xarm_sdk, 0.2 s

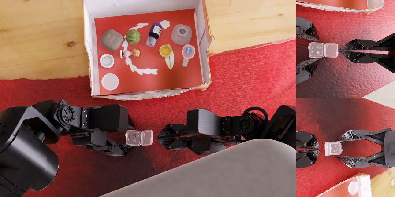R 278 -24 24, 12 70 -70, 99 -17 0, 0. L 289 49 20, -9 -57 -82, -99 14 1, 42. Camera 152 21 907, 25 -3 -97, -11 -99 0
right.set_servo_cartesian([277.9, -23.8, 24.3, -179.8, -45.2, 80.1])
right.set_gripper_position(0)
left.set_servo_cartesian([289.4, 48.6, 19.6, 179.5, -35.0, -98.1])
left.set_gripper_position(382)

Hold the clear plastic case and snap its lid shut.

right.set_servo_cartesian([279.0, -19.0, 19.2, -180.0, -45.3, 80.2])
left.set_servo_cartesian([289.4, 48.4, 14.9, 179.6, -35.1, -98.1])
left.set_gripper_position(327)
